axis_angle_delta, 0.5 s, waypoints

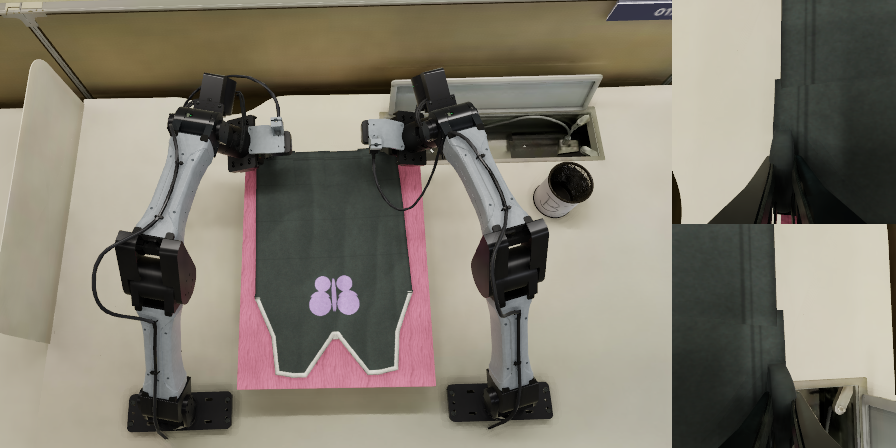R 501 -108 126, 22 49 -84, 96 1 26, 12. L 497 134 126, 20 -48 -86, -98 -4 -20, 12. Camera 9 8 1126, 31 -1 -95, -3 -100 0

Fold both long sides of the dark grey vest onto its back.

right position: -0.1 0.0 0.1; rotation: 0.41 -0.04 0.91 0.1; gripper: 0.0
left position: 0.0 0.0 0.2; rotation: -0.03 -0.99 -0.13 0.6; gripper: 0.0
